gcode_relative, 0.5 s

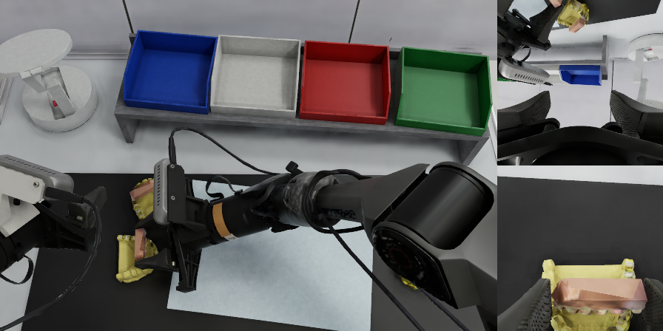R 262 155 60, -6 87 -48, 100 7 -1, 51. L 281 218 213, 77 -36 -53, 37 92 -8, 76. Camera 1 -1 770, 48 0 -88, -2 -100 -1

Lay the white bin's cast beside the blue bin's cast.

T1 G91 G1 X0.5 Y0.1 Z-5.9 A0.0 B0.0 C0.0 S39.7
T2 G91 G1 X0.7 Y1.5 Z0.6
